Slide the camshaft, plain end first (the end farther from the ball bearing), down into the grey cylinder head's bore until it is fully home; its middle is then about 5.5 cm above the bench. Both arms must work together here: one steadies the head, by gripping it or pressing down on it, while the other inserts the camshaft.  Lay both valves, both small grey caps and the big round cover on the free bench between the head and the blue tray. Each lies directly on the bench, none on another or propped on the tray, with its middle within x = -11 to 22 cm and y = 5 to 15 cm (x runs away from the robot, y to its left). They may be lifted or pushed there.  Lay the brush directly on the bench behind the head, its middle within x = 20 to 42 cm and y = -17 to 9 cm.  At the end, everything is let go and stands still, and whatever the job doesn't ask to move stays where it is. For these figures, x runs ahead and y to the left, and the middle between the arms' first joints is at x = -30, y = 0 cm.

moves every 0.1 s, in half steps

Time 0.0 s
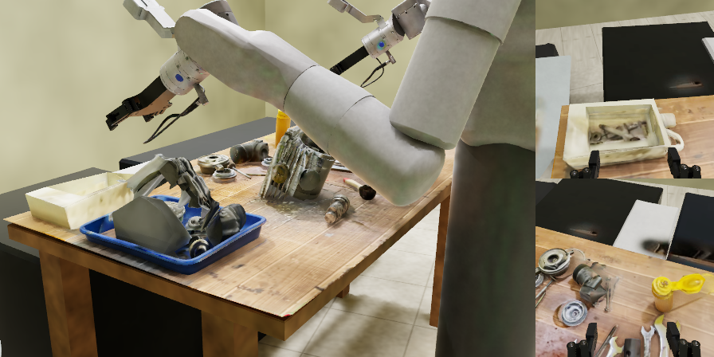C518 R528551601420558517523503597071e632544538 L438552494435555552561498579070e537545412

R524498449500486500470 L540490499495522507466
R546494398498474502470 L581482501489542513466
R557502372498462502480 L594482497486552518477
R555512369496454502500 L599490504486556518494
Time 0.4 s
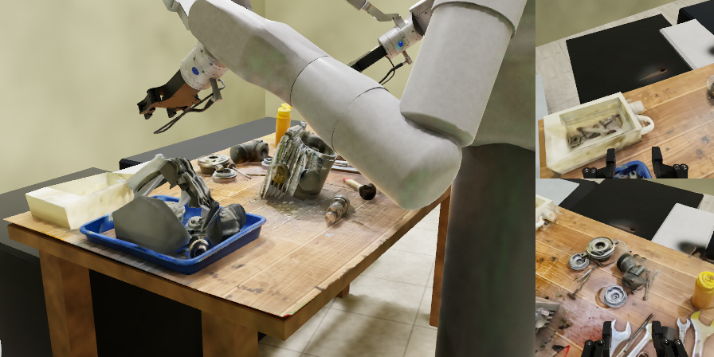C518 R535549581417555499501505600041e644542533 L453548496448553567582508557038e536539396

R553518371496450502500 L597492503484556518500
R551518371496448502500 L597492505484556518500
R549518369498446502500e582450516 L593488505484556520500
R547518370498444504500e578444533 L595488505484556520500e471422439
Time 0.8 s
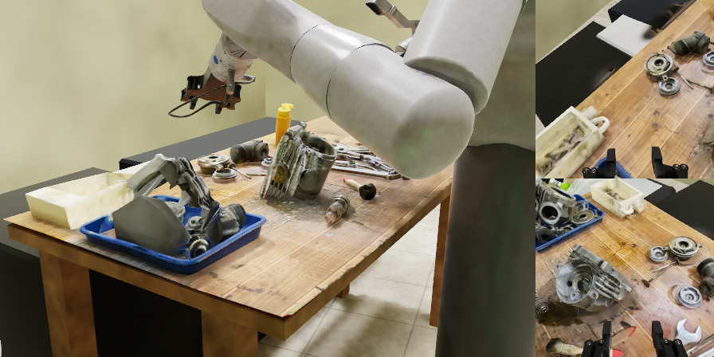C518 R544550554421550466463505593041e658535532 L474546498471555578596523519037e531525380

R551528369504442500500 L595488503486556518500e468424451
R549530367506444499500 L593484503486556518500
R531538369513452492500e530460553 L593484501486556520500
R517550373520462486500e515464573 L593482503486556520500
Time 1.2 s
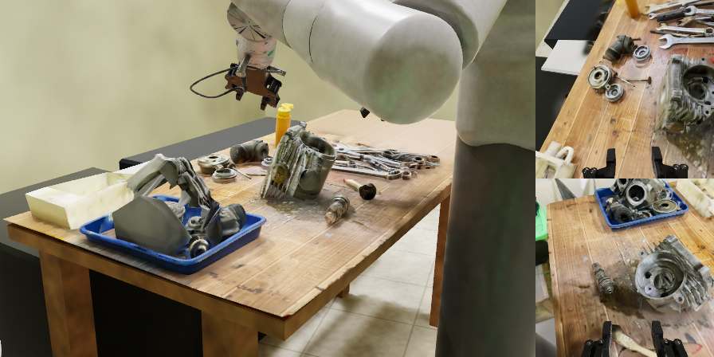C518 R551557528438556445434501575041e665528539 L494543498497561579591534476037e525514374

R503554391520474484500 L586488508488548518500
R487550411514486486500 L578488515492540515500
R486524453507494493500 L548492512497524506500
R494500483e490502515 L515494508500508502500
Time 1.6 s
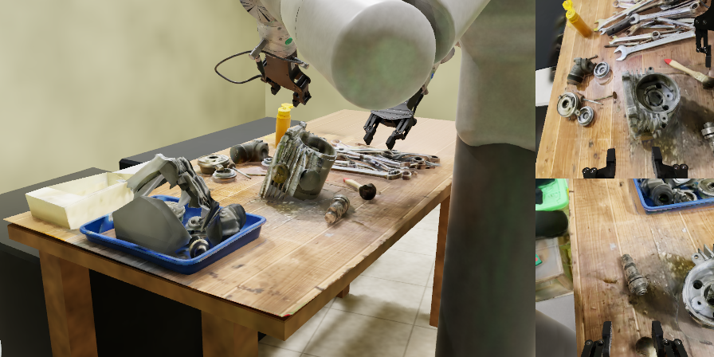C518 R550565514449566445427501568041e662528546 L506542500510566575580539455037e521511375

Re497496512
hold
hold
hold
hold
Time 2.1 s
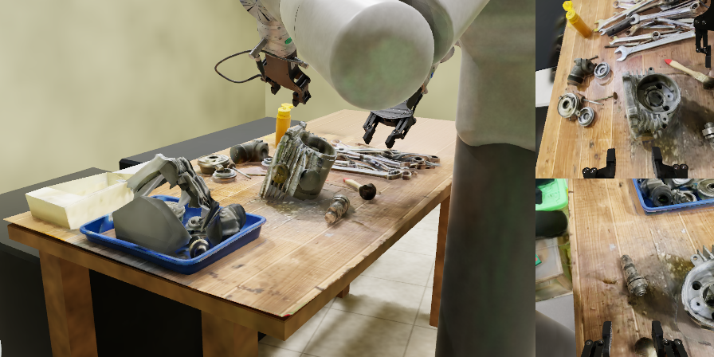C518 R550565514449566445427501568041e660528548 L506542500510566575580539455037e521513377

R473540497498480502489 L505530530500492500500
R447578494496462502489 L511560559500484500500
R436586506496458504493 L526564563502486498500
R434570506495460507500e380522558 L522552554502490498500
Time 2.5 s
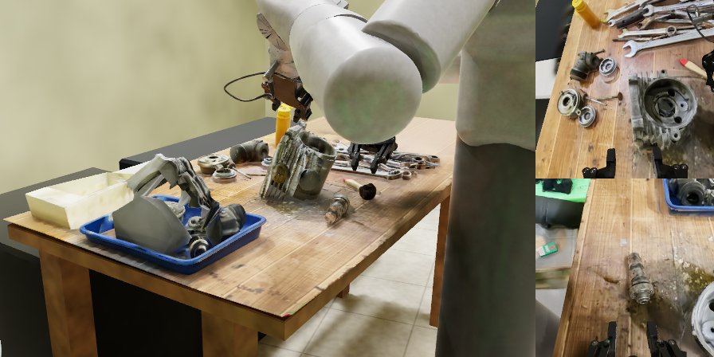C518 R542579511463562431412501548031e646534554 L507552510501566575584541463037e521521383

R450550502495474505500e411506549 L517540538500492498500
R466540504498484502500 L511532529500494498500
R484520502500494502500 L506516515
R492506501 L503506506
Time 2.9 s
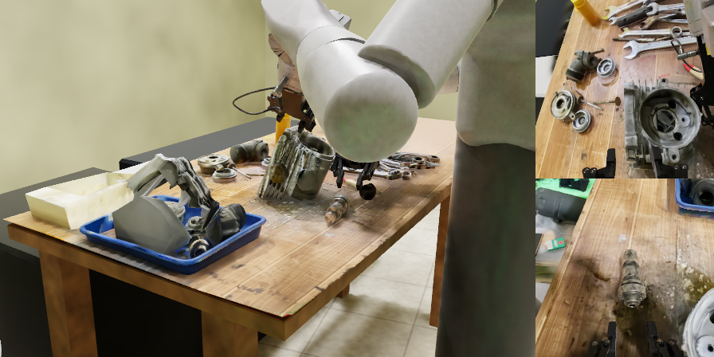C518 R537586511470560426408501539031e635535559 L509557515499566575585540466037e522526388

R496498500
hold
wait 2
R487516477 L496514517
R479532456 L494526533500502498500
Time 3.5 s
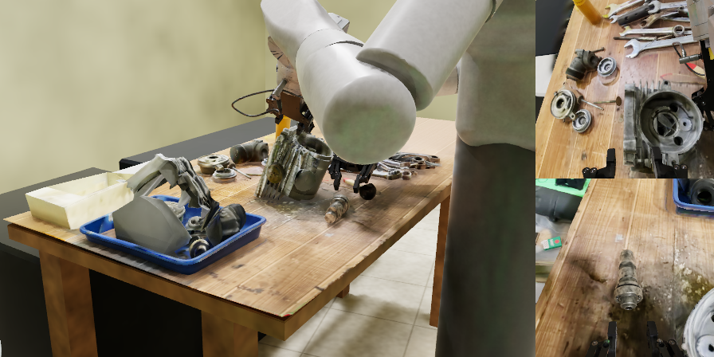C518 R535588509469561427408500539031e634536559 L508559517499566575585540466037e522527390

R482530454 L498524532
R488522467e478502505 L499518524
R492516481e484496514 L500512518
R499514490 L502510514
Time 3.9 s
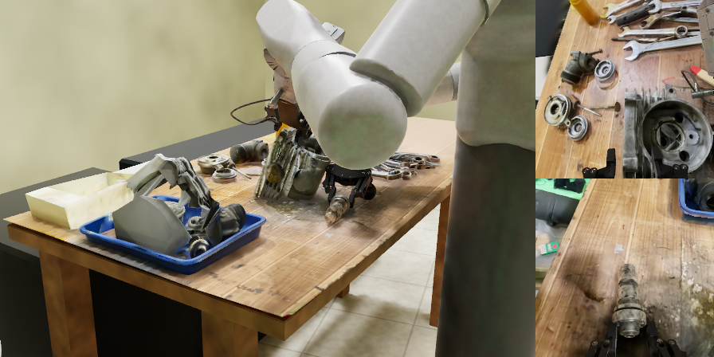C518 R532591503469560426408500539031e630537557 L508563521500566575585539465037e521529394

R502510496500498498470 L501504508502500502463
R504506498500498498470 L502500504502500502463
R502502500500500500482 L504500500500502500476
R502502500500500500483 L504500500500502498484
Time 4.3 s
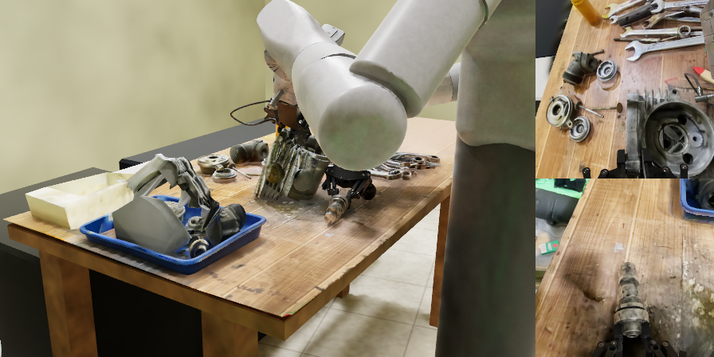C518 R532592502469560426408500539019e629537558 L507563522500566576585540466017e521529395

R504502500500500500483 L504500500500502498484
R504502500 L504500500500502500484
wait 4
R510490497507482511490
R515478492517462524490
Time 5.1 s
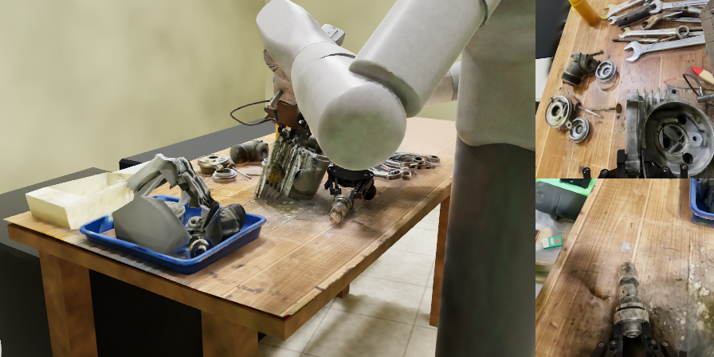C518 R534592502472561426405494530019e629536559 L508563522500566576585540465017e521529395

R517462492520450534490
R513452492519446540490
R508448501515446545490e470464554
R503442508514444547490e467458558
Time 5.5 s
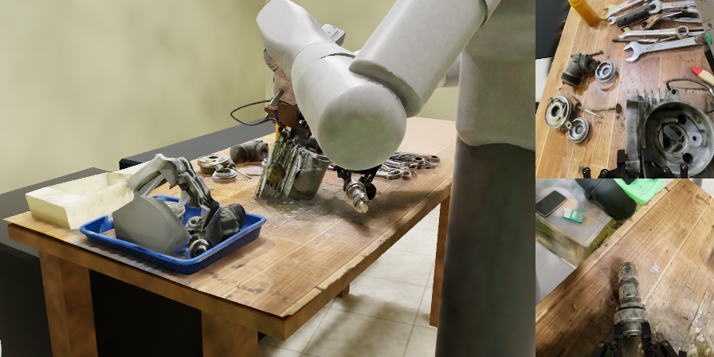C518 R537583500483564425407464490019e625532567 L508563522500566576585540465017e521529395

R493438525516448548490
R485432528516450550490
R481430530516452552490
R476430533518454554490e473454545
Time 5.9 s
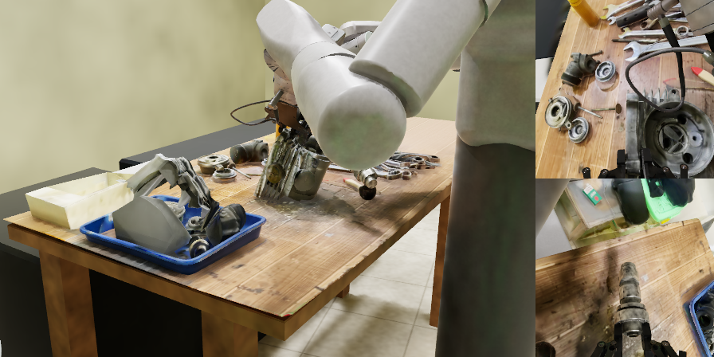C518 R536571505487567427435438455019e620525574 L508563522500566576585540465017e521529395

R470432538520458554490e475452543
R471434542523458556490
R468436538525460555490
R470440534527462555490
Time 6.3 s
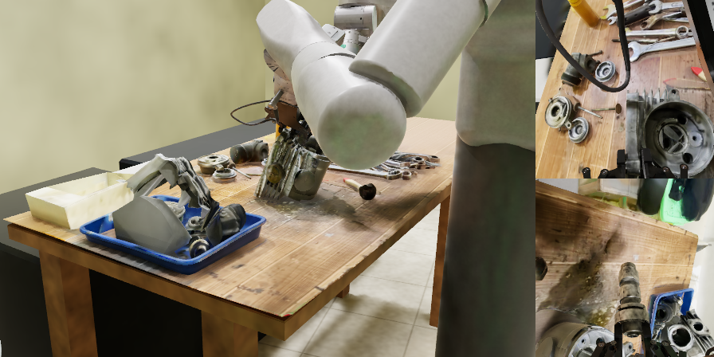C518 R531559514481573435480432429019e617519580 L508563522500566576585540465017e521529395

R471446530529462555490
R475450527530462553490e498482514
R478456519530462551490e500446536
R482462522536464550490
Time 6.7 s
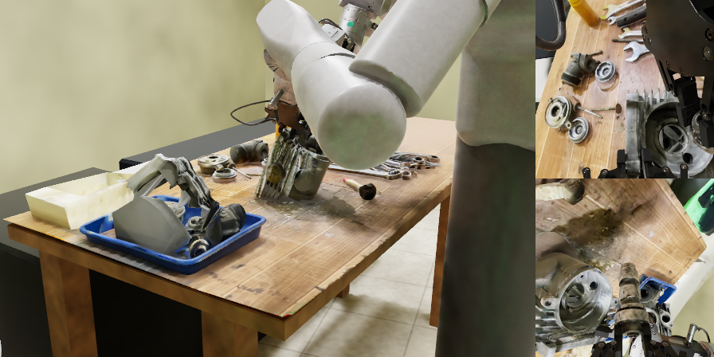C518 R525551519468578446524451416019e617514584 L508563522500566576585540465017e521529395

R488472522540464550490
R493476511540462548490e517448528
R500488504540460546490e518432534
R503492506544462545490
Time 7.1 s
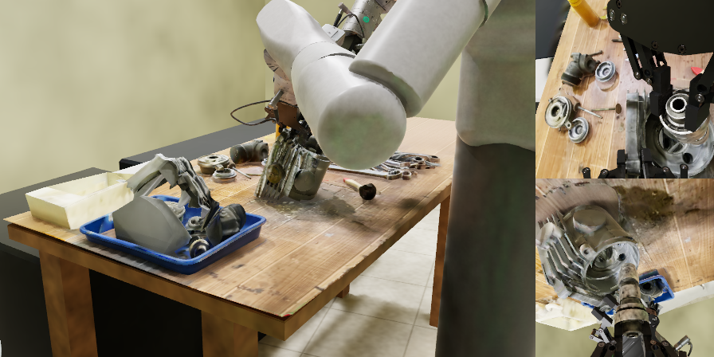C518 R524549522454579459557491418019e621504589 L508563522500566576585540465017e521529395

R510502499543462543490
R514510486543460541490
R518520482536468532490
R518524478527474525490e503468510
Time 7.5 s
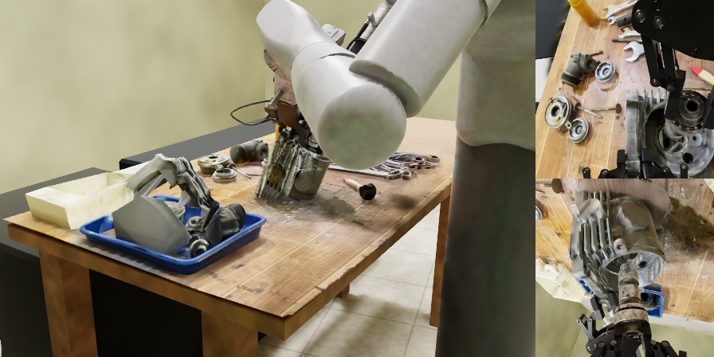C518 R526552520442575468572530438019e624498591 L508563522500566576585540465017e521529395

R510514485514484514490e497474508
R502500498505496505490
R494494501
R498496496
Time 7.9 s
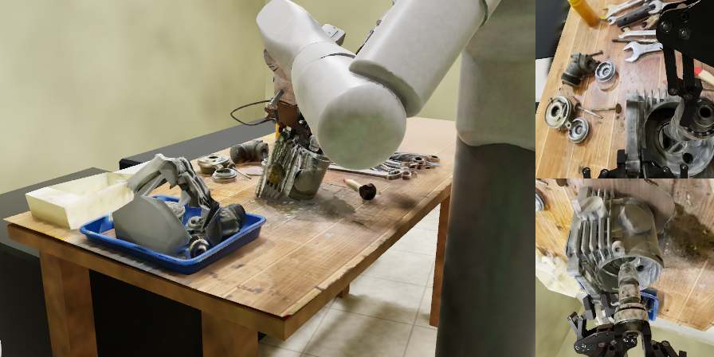C518 R527554520440574469573535442019e624495592 L508563522500566576585540465017e521529395

R500496496
R500496496
R498496498
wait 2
R492506499498498500490
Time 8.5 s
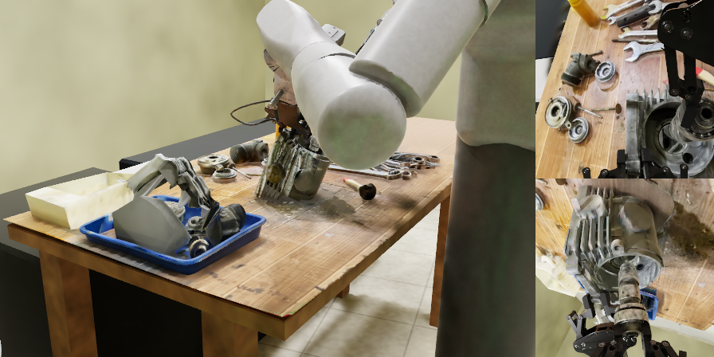C518 R527553519440573469573535442019e624495592 L508563522500566576585540465017e521529395

R486516498496498498490
R486524504
R490526503e478486505
R492528503e477480507
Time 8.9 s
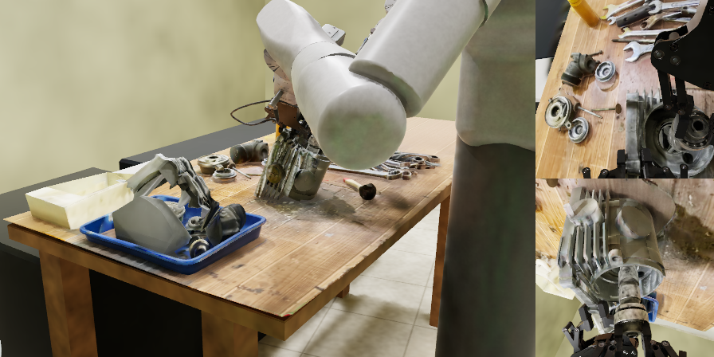C518 R525558519441573467574533441019e621495592 L508563522500566576585540465017e521529395

R489524507
R487522510
R491526505
R491528505e476486503
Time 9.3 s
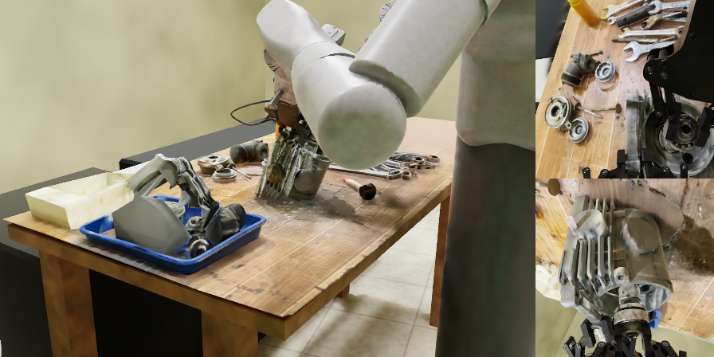C518 R522563520441573467574533442019e618494593 L508563522500566576585540465017e521529395

R492528503e470480504
R487522510
R487522508
R495516505
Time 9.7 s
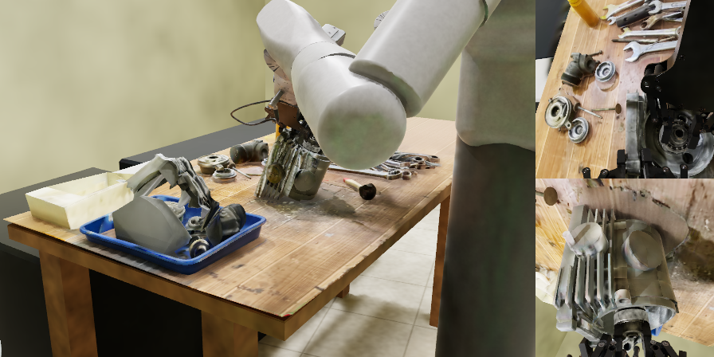C518 R520567521441573467574534442019e615492593 L508563522500566576585540465017e521529395

R500508500e488492501
Re490490501
hold
hold
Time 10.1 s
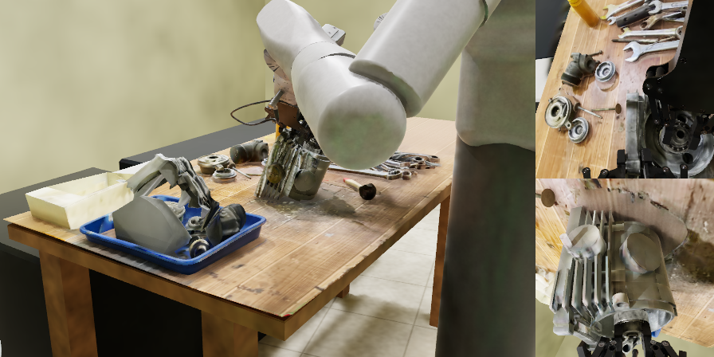C518 R520568521441573467574534442019e614492593 L508563522500566576585540465017e521529395

hold
hold
R500504502
R500510502
R500512502502502500490
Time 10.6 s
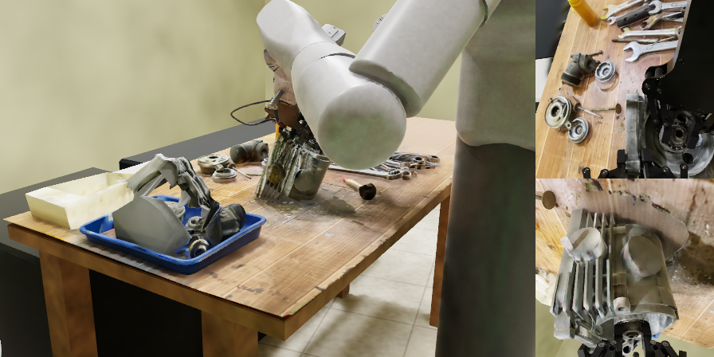C518 R520568522440573468574534442019e613491593 L508563522500566576585540465017e521529395

R500512500e480482502
R498512500e476476503
R493508505
R493508505
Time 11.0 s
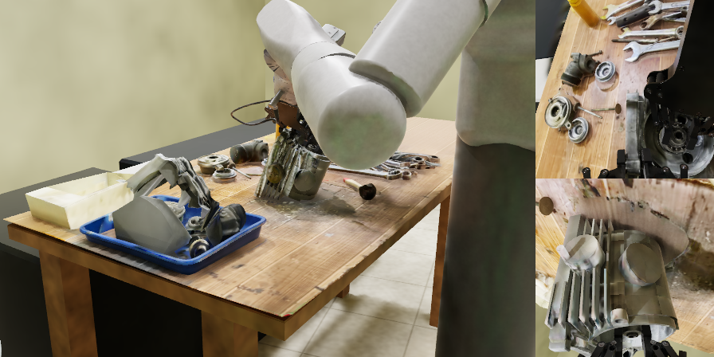C518 R519571522440574468574534441019e610489593 L508563522501566576585540465017e521529395

R496510502
R496510500e480484500
R496512500e476480501
R494510503
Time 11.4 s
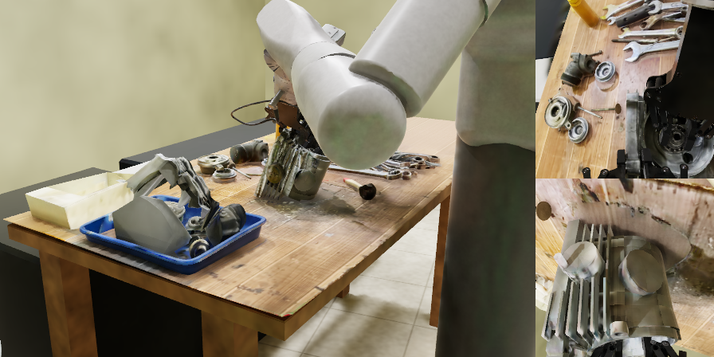C518 R519573522440574468573534441019e607488593 L508563522501566576585540465017e521529395

R496510502
R496510502
R496510502e482486498
R500500500
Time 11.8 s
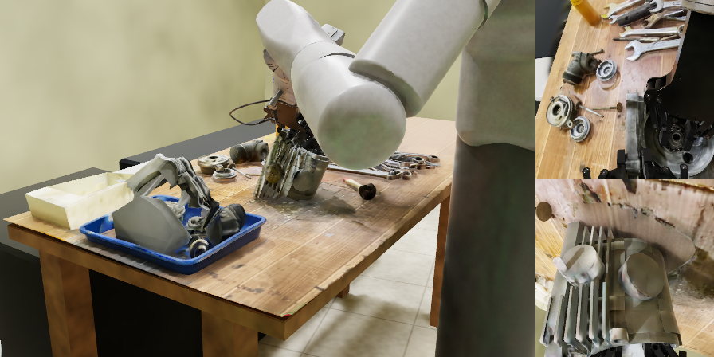C518 R518574522440573468573535441019e605487593 L507563522500566575585540465017e521529395

R500500500500500500490 L504500502
L504500502
hold
hold
R502500500500500500514 L504498502500500498520
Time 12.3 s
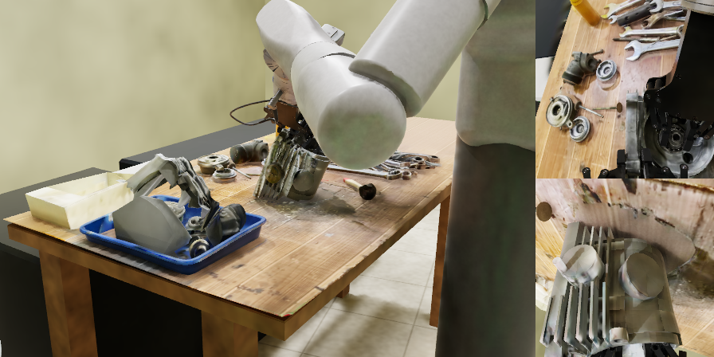C518 R518574522440573468573535441019e604486593 L508563522500566575585540465018e521529395

R502498500500500500508 L502498500500500498520
R502498500500500500505 L502498500500500500517
R502504504 L492498499
R502504504 L492500499
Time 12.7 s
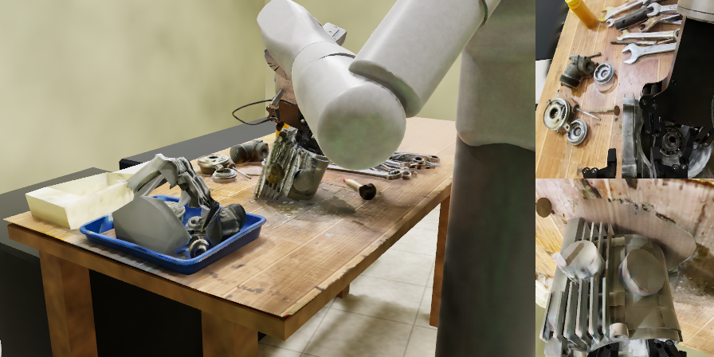C518 R518573521439572467573535441026e604486593 L509563522501565576585539465036e521529395

R502504504 L494500497
R502504504 L494500497
R502502504 L496500498
R502502502
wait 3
R514470496 L495468456500498498500
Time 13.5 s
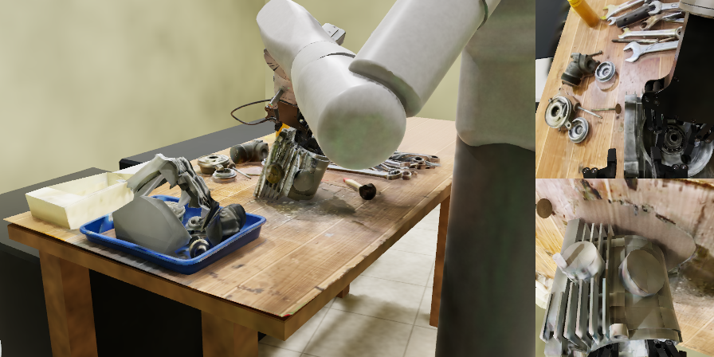C518 R518573522440573468573535441025e606485593 L508562521501566575585539465036e521528393

R525440491 L490438415500496496500
R520434496476518505540 L471434391497490492500
R509446511457538507540 L460448386494484487500
R511474529450550506532 L444460384492480483500
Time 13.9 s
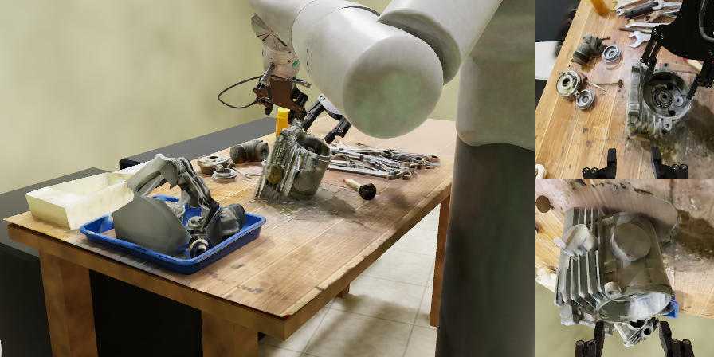C518 R522562523432565466560523423061e617484595 L502550500501567574591530472036e524515376

R509484529446550506513 L440468382489478479500
R510494531444550505500 L436470383489476479500
R506498536446550504500 L434472383489476479500
R506502536446548504500 L434474383489476477500
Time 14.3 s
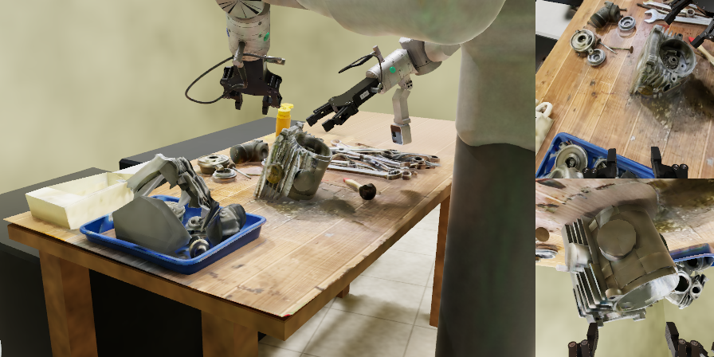C518 R523560529418549470528489405069e628487594 L490542477501571571598513486036e530498363

R504502534446548504500 L436476383489476477500
R502506536446550502500 L448482401492480481500
R500506534446548502500 L457482423496482484500
R500510532446546502500 L475490461499490490500
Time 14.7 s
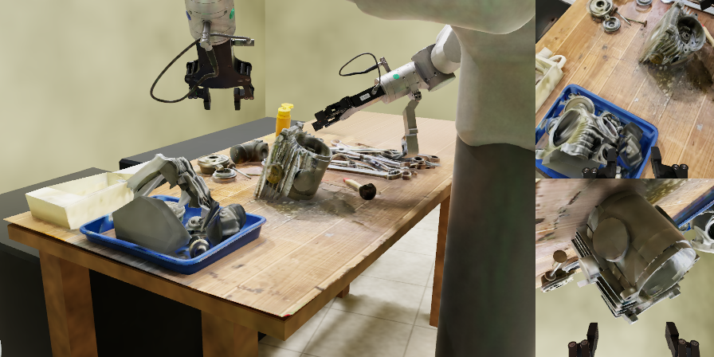C518 R523561537410539483498456410069e631491593 L482538460502575567600501497036e535496359

R497508529446546504500 L489496489
R495510529444548503500 L502500500
R495512529444546503500
R491510529446546502500
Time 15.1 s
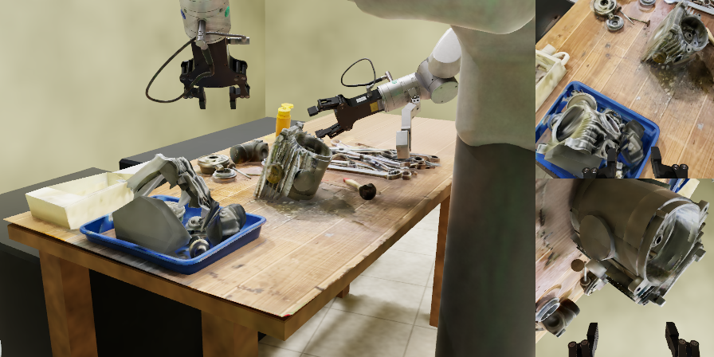C518 R522564545406535503469422445069e631498590 L480538458501575567600499499036e535496359

R492512531446548502500 Le500488496
R489510527446548502500e511552477 Le500486496
R491514529446548500500e517556472
R491516529446550500500
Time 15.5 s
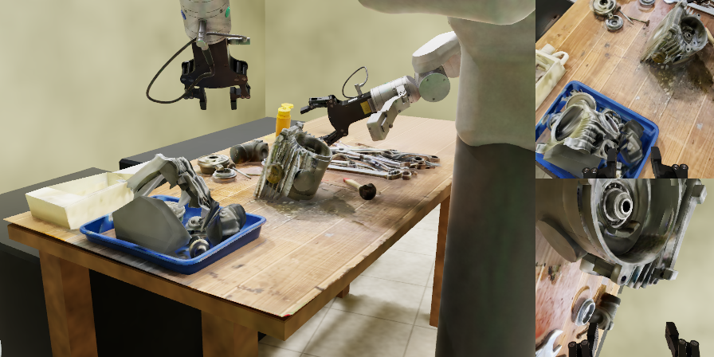C518 R520567553411540521458409493069e632507586 L480538458502575567600499499036e535495359

R491518529448550500500
R487516528446550500500
R486516532446550500500
R486516532448550500500
